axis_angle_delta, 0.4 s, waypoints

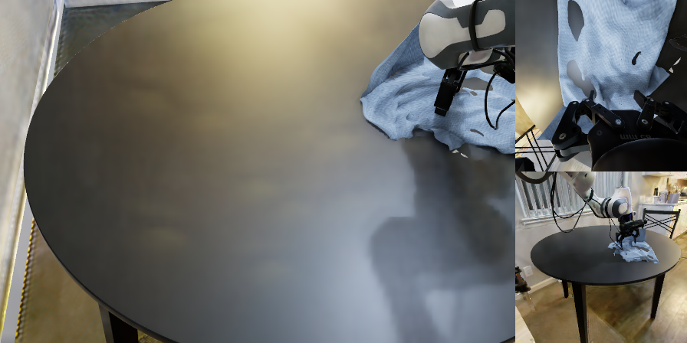R 810 -150 33, 24 -5 -97, -78 58 -22, 88. Camera -151 362 806, 72 -11 -68, -16 -99 0

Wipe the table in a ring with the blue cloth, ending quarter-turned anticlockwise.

position: 5.0 11.1 -1.1; rotation: 0.64 -0.52 0.57 11.2; gripper: 8.8
